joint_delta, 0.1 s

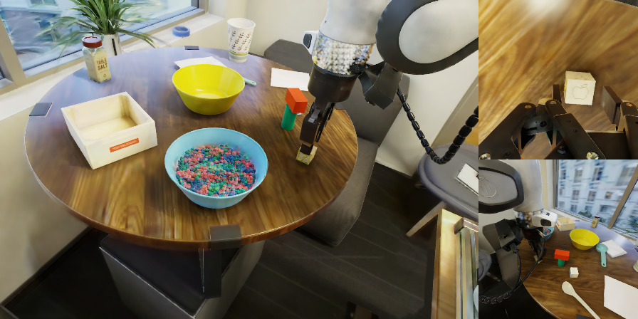R joints 22 -6 -18 -132 -3 126 4, 497 32 45, -1 0 -100, -1 100 0, 47. Camera 412 518 396, 33 -67 -67, -85 -52 10

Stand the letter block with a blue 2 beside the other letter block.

R482445469464502523359501
